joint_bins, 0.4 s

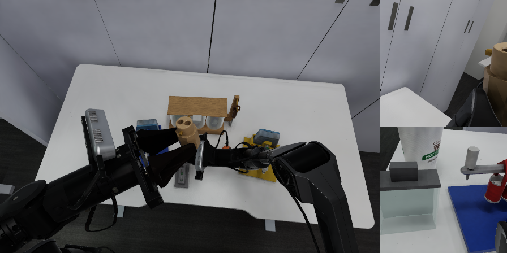R joints 30 147 -70 -64 -61 11, 319 77 111, 5 94 -33, 100 -3 7, 2. L joints -39 52 -36 53 -23 -69, 213 46 523, 52 -85 3, -81 -48 35, 30. Camera 83 24 858, 42 4 -91, 9 -100 0

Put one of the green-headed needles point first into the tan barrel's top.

127 93 113 106 136 112 0 128 128 128 128 128 128 0
